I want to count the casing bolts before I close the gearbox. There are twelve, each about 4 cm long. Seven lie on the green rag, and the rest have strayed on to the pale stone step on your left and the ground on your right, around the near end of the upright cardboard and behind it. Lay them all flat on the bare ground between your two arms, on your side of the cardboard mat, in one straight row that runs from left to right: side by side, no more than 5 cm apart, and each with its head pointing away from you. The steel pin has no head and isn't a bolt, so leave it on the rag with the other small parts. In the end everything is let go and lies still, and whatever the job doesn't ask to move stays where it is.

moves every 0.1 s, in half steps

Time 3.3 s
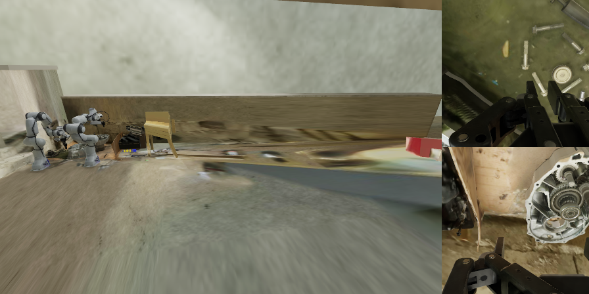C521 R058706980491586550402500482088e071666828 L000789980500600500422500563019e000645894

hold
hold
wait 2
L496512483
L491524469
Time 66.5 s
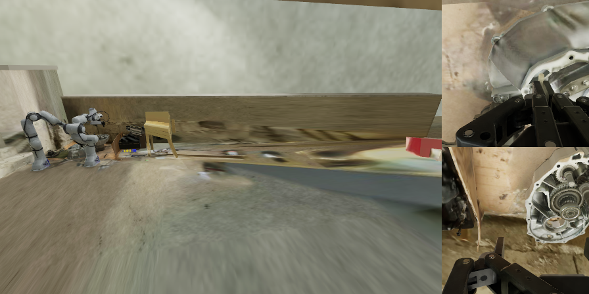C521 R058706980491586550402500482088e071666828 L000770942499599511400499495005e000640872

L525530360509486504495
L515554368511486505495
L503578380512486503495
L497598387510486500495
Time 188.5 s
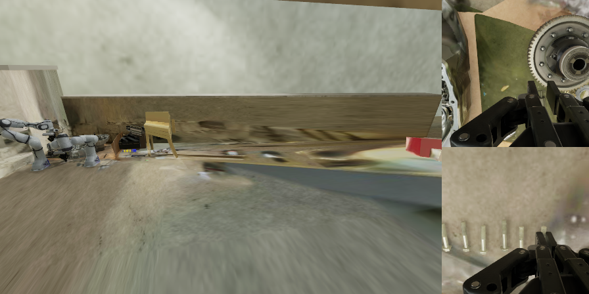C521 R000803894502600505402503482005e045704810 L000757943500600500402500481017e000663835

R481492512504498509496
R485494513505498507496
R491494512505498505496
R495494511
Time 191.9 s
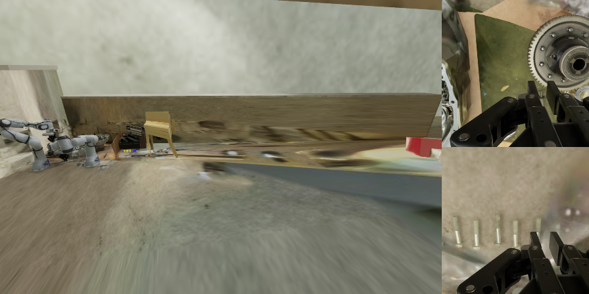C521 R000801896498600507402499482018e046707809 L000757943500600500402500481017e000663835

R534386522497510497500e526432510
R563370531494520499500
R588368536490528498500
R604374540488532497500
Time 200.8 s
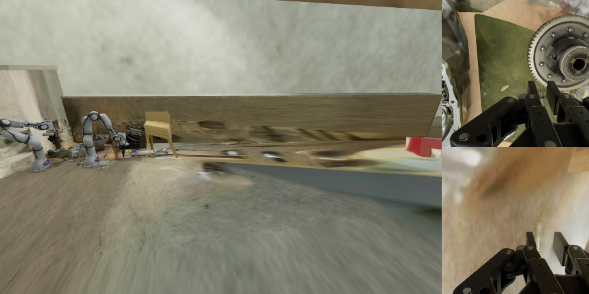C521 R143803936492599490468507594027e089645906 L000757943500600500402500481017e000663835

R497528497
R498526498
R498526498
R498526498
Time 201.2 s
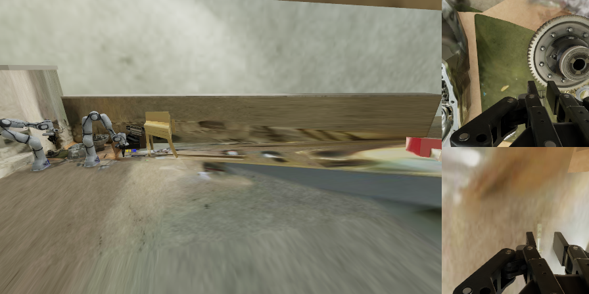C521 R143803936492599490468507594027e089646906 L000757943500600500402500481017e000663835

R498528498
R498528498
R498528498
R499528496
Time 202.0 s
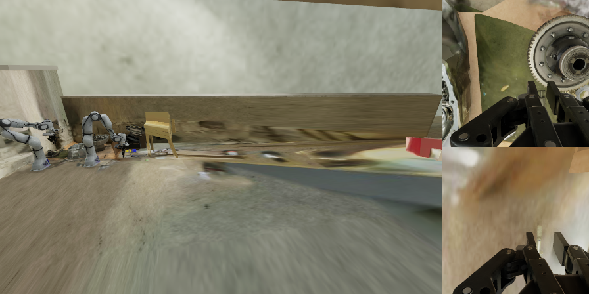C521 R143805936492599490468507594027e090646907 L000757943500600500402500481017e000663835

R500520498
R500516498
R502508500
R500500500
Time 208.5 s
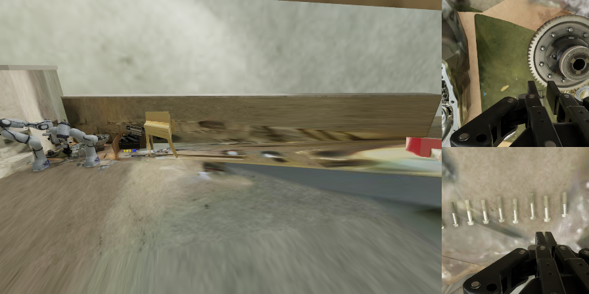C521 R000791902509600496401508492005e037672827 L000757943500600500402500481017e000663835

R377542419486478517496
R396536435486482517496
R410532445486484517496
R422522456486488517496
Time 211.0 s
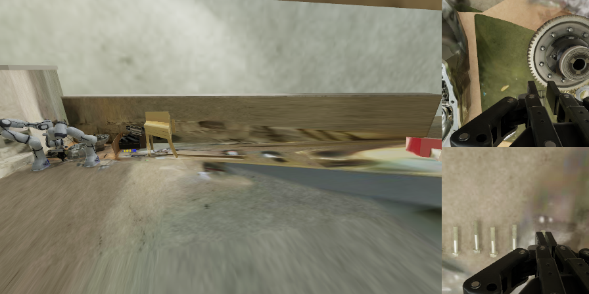C521 R000801892501599488402499482005e027671832 L000757943500600500402500481017e000663835

R503500503
hold
hold
hold
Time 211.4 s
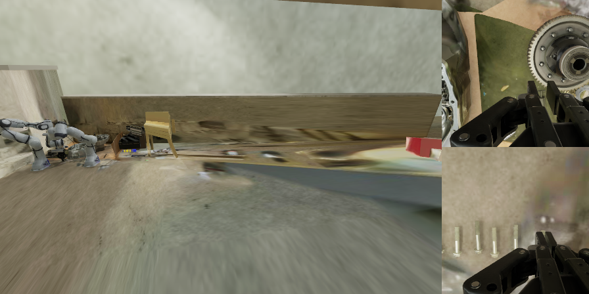C521 R000801892502599489402500482005e027671832 L000757943500600500402500481017e000663835

hold
R499498504
R499498506
R499500506
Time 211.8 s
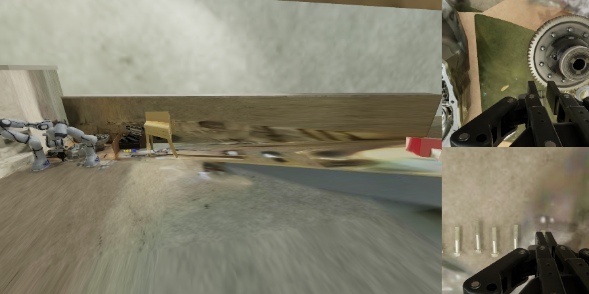C521 R000801892501599489402499482005e028671831 L000757943500600500402500481017e000663835

R499500504
hold
hold
hold
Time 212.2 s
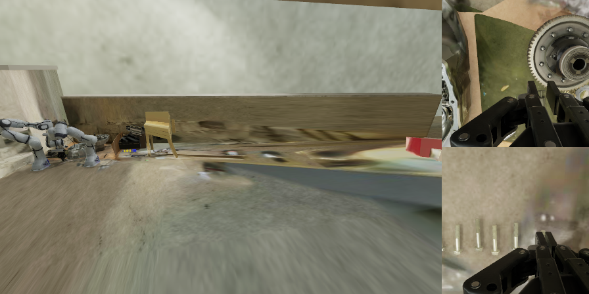C521 R000801893501599490402499482005e028672831 L000757943500600500402500481017e000663835

hold
hold
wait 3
R499508496
R499516496500500498496
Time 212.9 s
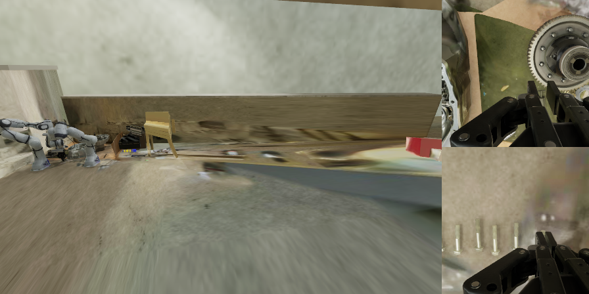C521 R000801893501599490402499482005e028672831 L000757943500600500402500481017e000663835

R500522498
R500526500
R497524503
R495522505502498498496
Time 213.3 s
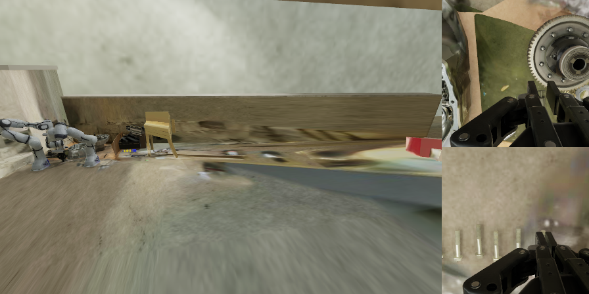C521 R000803892502599490402500482005e028674830 L000757943500600500402500481017e000663835

R492518506
R490514506
R488510506
R487508505
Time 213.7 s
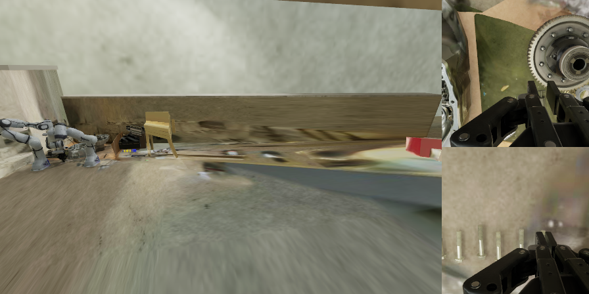C521 R000805892503600491402501482005e027675829 L000757943500600500402500481017e000663835

R487508503500498502514
R487508503500498502513
R489506504502498500513
R491504504
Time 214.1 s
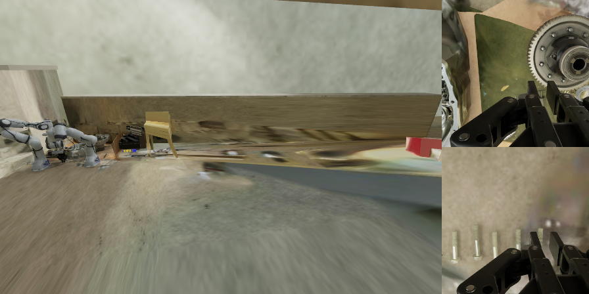C521 R000806892503600491402501482018e026675829 L000757943500600500402500481017e000663835

R495486503
R500468502
R510440508
R522412513500496498500
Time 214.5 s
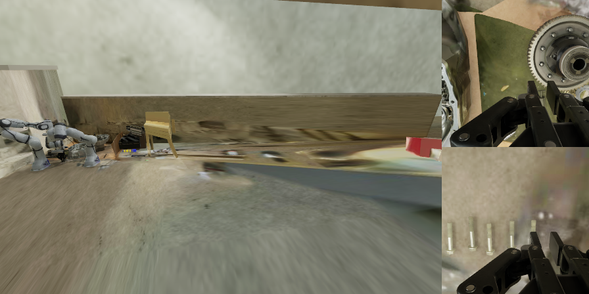C521 R000802894501600493402500481018e027674830 L000757943500600500402500481017e000663835

R558400534497492497500
R597402553493490496500
R632416569489486495500
R651432575487484495500
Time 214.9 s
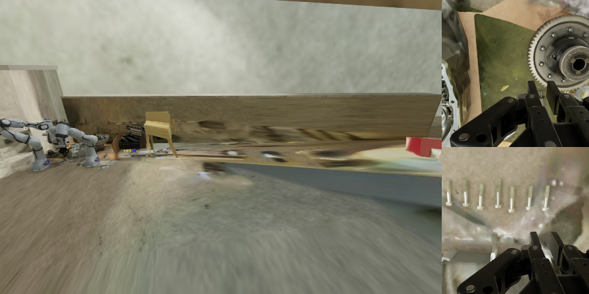C521 R000786906500600496403499475018e034670829 L000757943500600500402500481017e000663835

R660444573483482494509
R661454569483482492509
R662460563483482494509
R661466561483482494500
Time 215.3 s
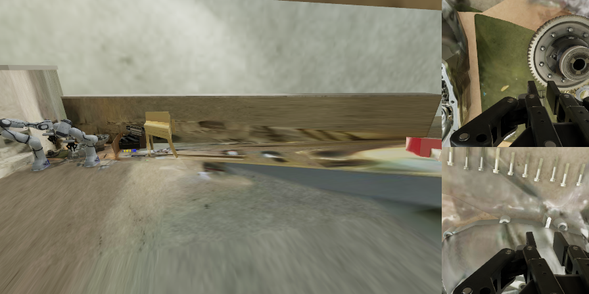C521 R000776922501600494406499466027e039665832 L000757943500600500402500481017e000663835

R663470557485482495500
R666472556485480495500
R668472554487480495500
R670472555489480495500
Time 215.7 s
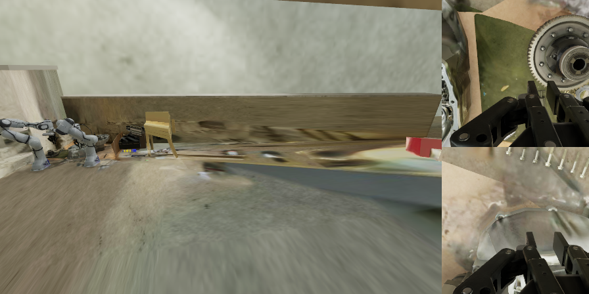C521 R000768934501600492410497457027e040661835 L000757943500600500402500481017e000663835

R673470553491482496500
R675470550491482496500
R677468542493482496500
R678470536492482498500
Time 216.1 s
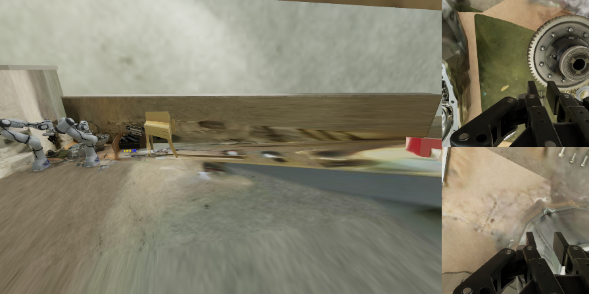C521 R022760947501600492415497448027e037660839 L000757943500600500402500481017e000663835

R676470527492482498500
R676470521490480498500e463486539
R674472512490480500500e465480545
R670468510490480500500
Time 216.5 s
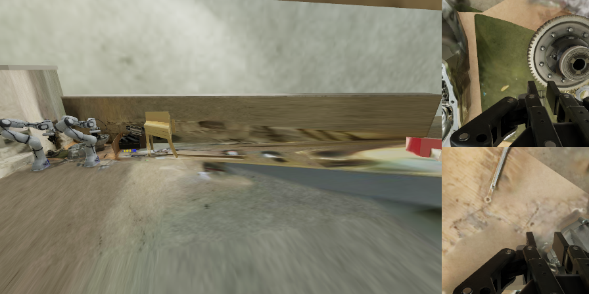C521 R046753955501600494421497439027e032658843 L000757943500600500402500481017e000663835

R667466507489482502500
R661466505489480502500
R657470503487480503500
R657478505484480507500
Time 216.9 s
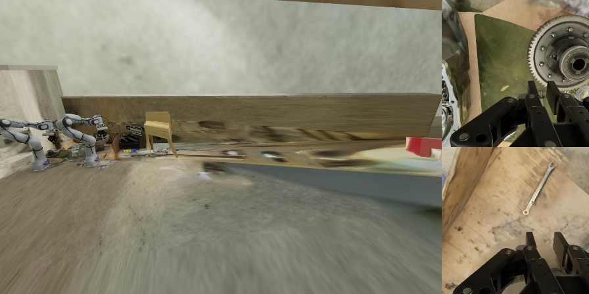C521 R071743959503600499427502432027e028656849 L000757943500600500402500481017e000663835

R659488505484480509500
R662498508481478510500
R666516511483478511500
R669532513483478511500
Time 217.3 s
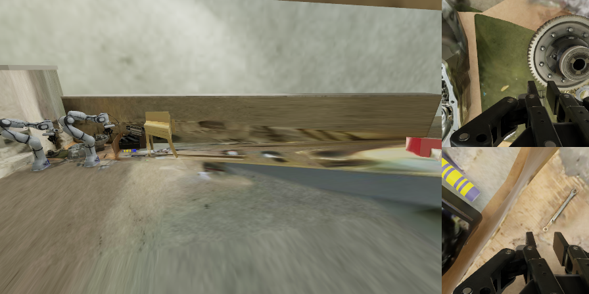C521 R095736961502600500434501425027e033649860 L000757943500600500402500481017e000663835

R668562511484478509500
R664586508486476509500
R653620504486478509500
R642642499484478509500
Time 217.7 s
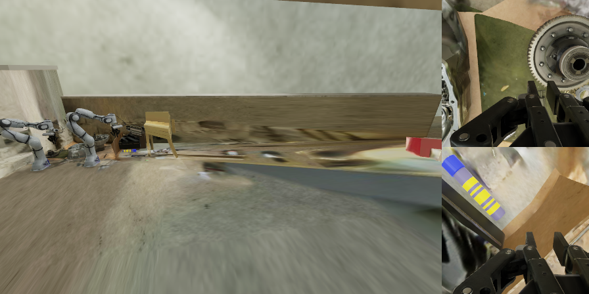C521 R119741964501600502442502418027e045641874 L000757943500600500402500481017e000663835

R628664496484478509500
R618676496484478509500
R607684497484480509500
R599690498484480509500
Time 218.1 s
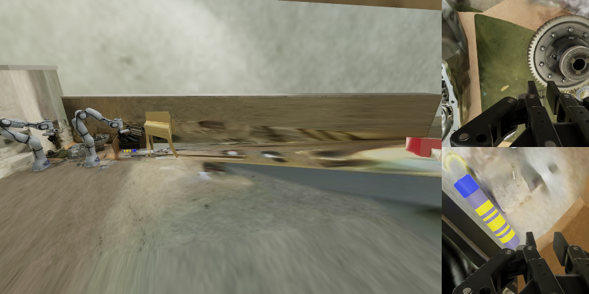C521 R137758965501600502449502414027e061639890 L000757943500600500402500481017e000663835

R586684501484482509500
R575678503484482507500
R557660501484484507500
R543646499486486507500
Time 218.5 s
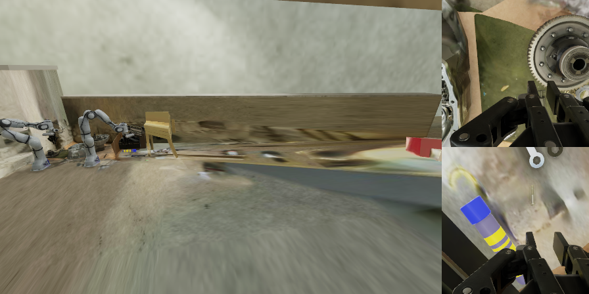C521 R150776968500600501455501411027e077642904 L000757943500600500402500481017e000663835

R526626492486488507500
R513610487488490508500
R500592480488492508500
R491580477488494508500
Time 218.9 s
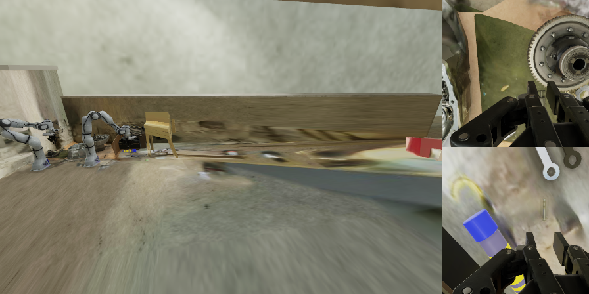C521 R155784970500600500457500410027e084645911 L000757943500600500402500481017e000663835

R483570476488494508500
R481564475488494506500
R479562475488494506500
R479562475488494506500
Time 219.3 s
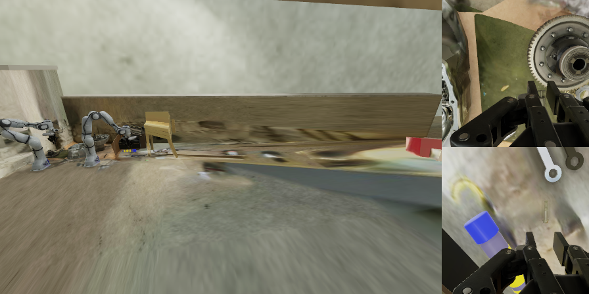C521 R156785970500600500457500410027e085646912 L000757943500600500402500481017e000663835

R477562474488494508500
R477562474488494508500
R479558475490494506500
R484546480493496505500
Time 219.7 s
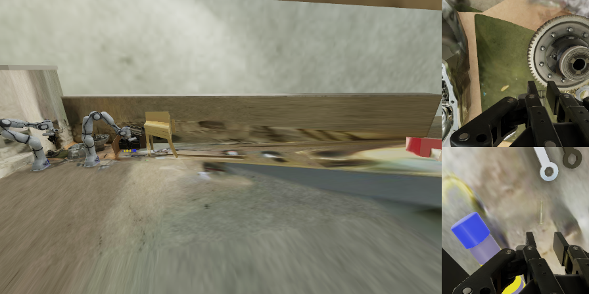C521 R154790968498600496459496409027e087647914 L000757943500600500402500481017e000663835

R490526488
R495506495
R498492498
R500486500
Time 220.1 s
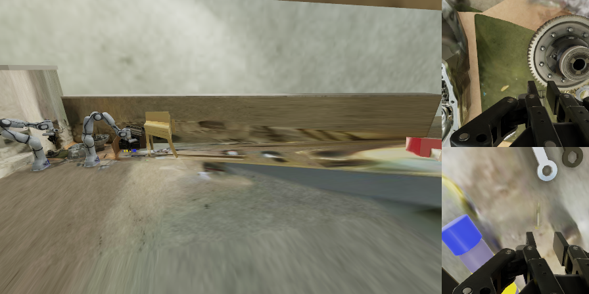C521 R153794967497600495459494409027e089649915 L000757943500600500402500481017e000663835

R498486500
R498488500
R496488499
R496490499
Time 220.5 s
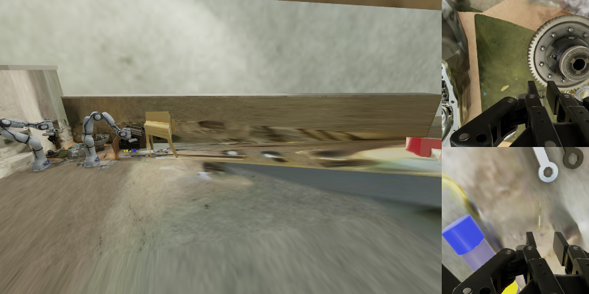C521 R154793967498600495459495409027e089648915 L000757943500600500402500481017e000663835

R494494499
R493498496
R491500494
R493502494
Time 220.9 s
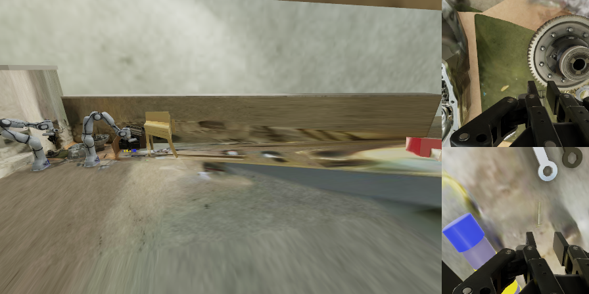C521 R153792967498600495460495409027e088648915 L000757943500600500402500481017e000663835

R497500497
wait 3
R507520495
R512540490498500502500
R514542491
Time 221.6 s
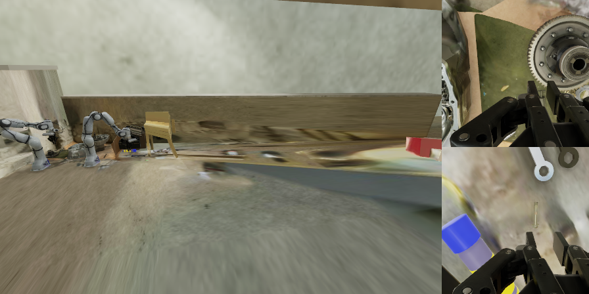C521 R153793965497600495459494409027e089648915 L000757943500600500402500481017e000663835

R518554492
R524558495
R525558499500496498500
R524556503
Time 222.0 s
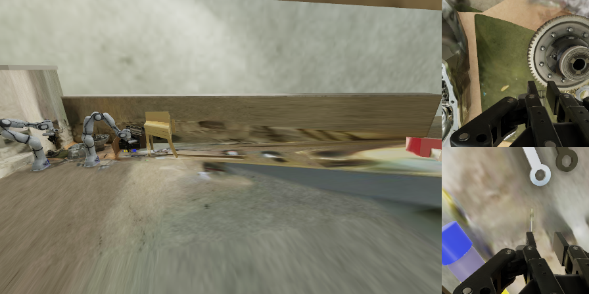C521 R153797963497600494460493409027e091649916 L000757943500600500402500481017e000663835

R521552505
R521544507
R521538507
R521532507
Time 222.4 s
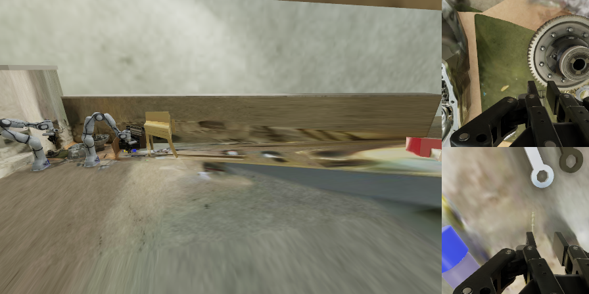C521 R153801963497600494460493409027e092651918 L000757943500600500402500481017e000663835

R523530509
R523528509
R523530509
R523530509
R521530509
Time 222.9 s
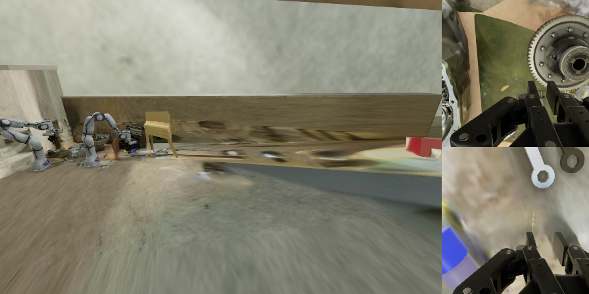C521 R153802963497600494460493409027e093651918 L000757943500600500402500481017e000663835

R521530509
R523530509
R523530509
R523530509
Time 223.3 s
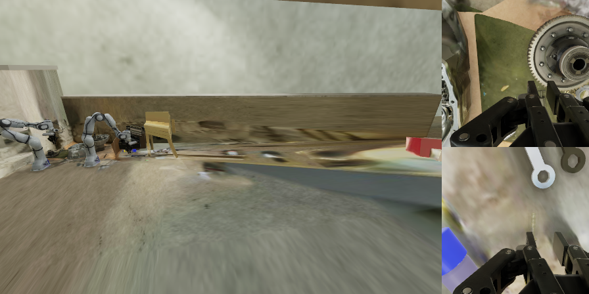C521 R153802963497600494460493409027e093652919 L000757943500600500402500481017e000663835

R523530509
R523530509
R523530509
R523528509
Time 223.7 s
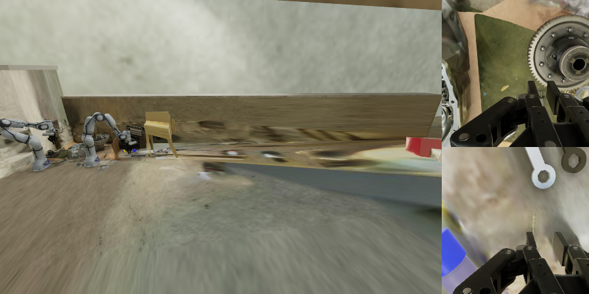C521 R153803963497600494460493409027e094652919 L000757943500600500402500481017e000663835

R523528509
R523528509
R523528509
R519528508
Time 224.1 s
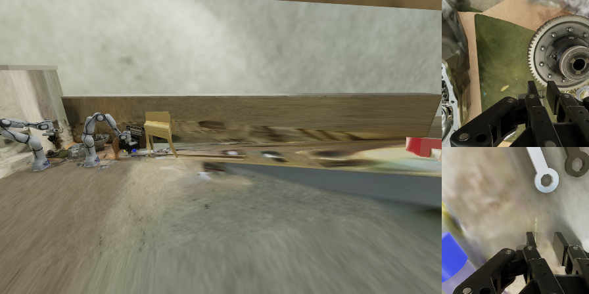C521 R155804963498600494460494408027e095653920 L000757943500600500402500481017e000663835

R513522507
R506514508
R503506507
R499498506
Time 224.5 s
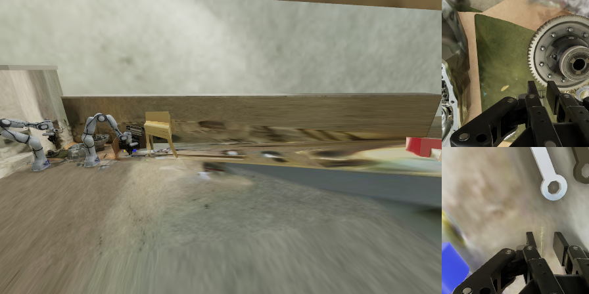C521 R156807964497600494461493408027e097655921 L000757943500600500402500481017e000663835

R499496504
hold
hold
hold
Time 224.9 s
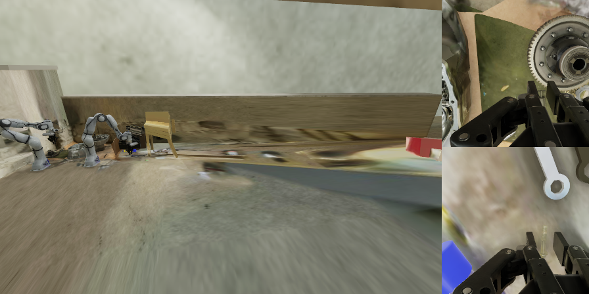C521 R156807964498600494461494408027e097655921 L000757943500600500402500481017e000663835

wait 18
R496500499
R497500497
R497500497
R497502497
R497504497
R498504500
R498506500
R500504502
R502504502
R502504502
R502504502
R502504502
R502504502
R502504502
R502504500
R502504500
R502504500
R502504500
R502504500
R502504500
hold
hold
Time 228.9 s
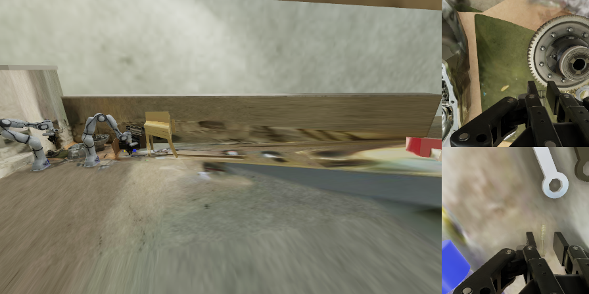C521 R156807964498600494461494408027e097655921 L000757943500600500402500481017e000663835

hold
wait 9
R502498500500500500473
R502492500500500500473
R502494500500500502474
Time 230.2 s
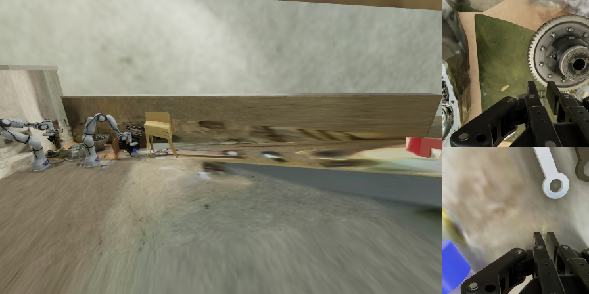C521 R156807964498600495461494408007e097655921 L000757943500600500402500481017e000663835

R500494500500500502491
R500492500500500502495
R500494500500500502495
R500492500500500502495
R500492500
R502478500
R502462500
R496430501
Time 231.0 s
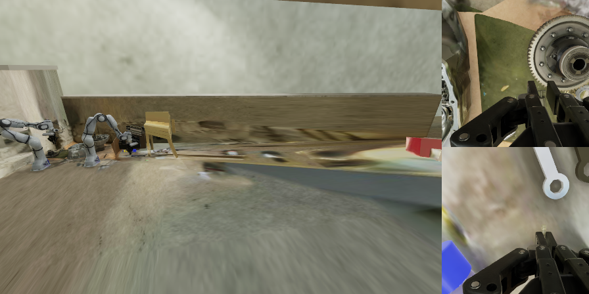C521 R156807964497600494461494408005e096654920 L000757943500600500402500481017e000663835

R489400502500502502495
R463362500500506500495
R439336499500508500495
R411324496500512500495
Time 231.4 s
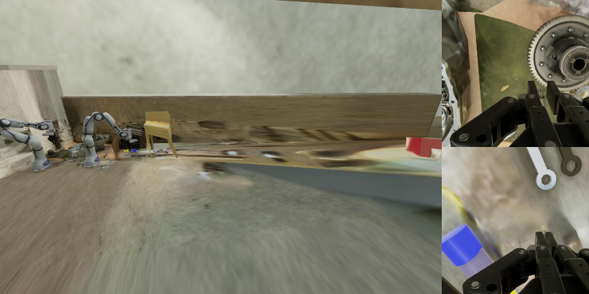C521 R155792966496600494458493410005e089648914 L000757943500600500402500481017e000663835

R387324491502512500495
R374330486502512500495
R371338481502514500495
R367350480502516500495
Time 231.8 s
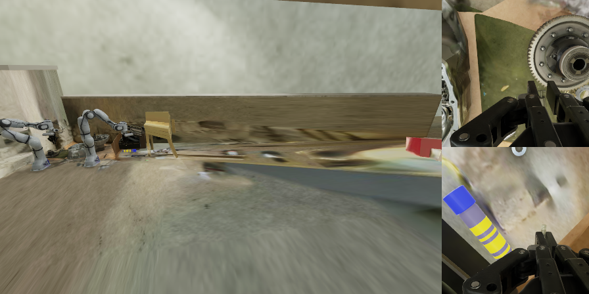C521 R141768966495600493452492413005e072640900 L000757943500600500402500481017e000663835

R363358479502516498495
R353372481502518500495
R342384481504518501495
R328408480504520501495
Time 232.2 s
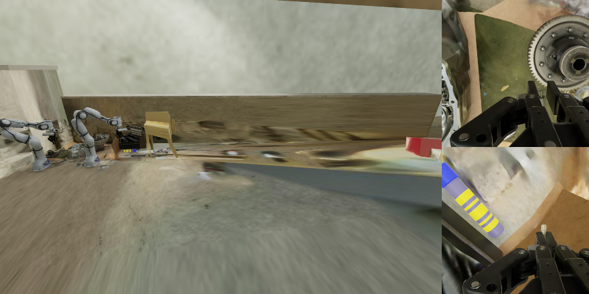C521 R123750965496600491444490418005e055639886 L000757943500600500402500481017e000663835

R320430478504520501495
R314458472504520501495
R310478470506520501495
R313498464506520501495
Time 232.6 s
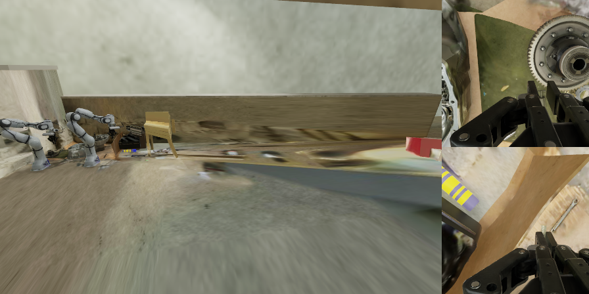C521 R098744963495599490436489424005e042642872 L000757943500600500402500481017e000663835

R316510461506520501495
R319522457504520501495
R323528456504520501495
R328534453504520499495
